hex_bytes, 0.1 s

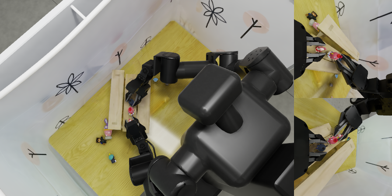R -80 1206 259, -43 71 -56, -79 0 61, 32. L -84 1221 161, -35 61 71, 89 -1 45, 26. Camera 1349, 0 98 22, 100 0 0

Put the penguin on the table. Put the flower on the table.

800800800800800800C2C8008008007F6802800CF1
